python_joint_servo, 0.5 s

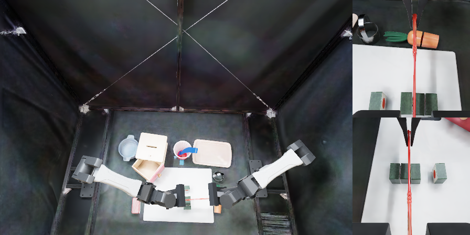R joints 30 70 46 -31 18 23, -115 -194 112, -2 63 -77, 100 3 0, 6. L joints -18 111 78 -10 -16 -15, -122 -25 95, 4 -75 -66, -100 -6 1, 4. Camera -237 0 1246, 44 -1 -90, 0 -100 1
right.servo_j([0.519, 1.223, 0.808, -0.533, 0.307, 0.401])
right.gripper.move(0.006)
left.servo_j([-0.308, 1.934, 1.355, -0.178, -0.272, -0.258])
left.gripper.move(0.004)

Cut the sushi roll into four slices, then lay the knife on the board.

right.servo_j([0.517, 1.246, 0.738, -0.436, 0.307, 0.408])
right.gripper.move(0.000)
left.servo_j([-0.304, 1.959, 1.291, -0.085, -0.263, -0.249])
left.gripper.move(0.000)
